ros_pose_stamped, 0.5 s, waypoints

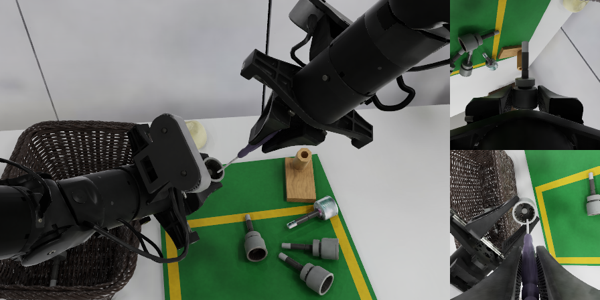R 346 -99 254, 27 50 -82, -20 -81 -56, 10. L 381 -35 164, 54 -70 -47, 82 32 47, 32. Camera 5 -9 583, 70 -10 -71, -14 -99 0
right_pose: {position: {x: 0.3463, y: -0.0993, z: 0.2543}, orientation: {x: -0.945, y: 0.136, z: -0.105, w: 0.280}}
right_gripper: {position: 0.0103}
left_pose: {position: {x: 0.3813, y: -0.0354, z: 0.1641}, orientation: {x: 0.577, y: 0.633, z: -0.089, w: 0.508}}
left_gripper: {position: 0.0323}

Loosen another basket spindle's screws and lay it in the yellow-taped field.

right_pose: {position: {x: 0.3488, y: -0.0939, z: 0.2522}, orientation: {x: -0.792, y: 0.530, z: 0.026, w: 0.302}}
right_gripper: {position: 0.0000}
left_pose: {position: {x: 0.3813, y: -0.0354, z: 0.1642}, orientation: {x: 0.578, y: 0.632, z: -0.089, w: 0.508}}
left_gripper: {position: 0.0000}
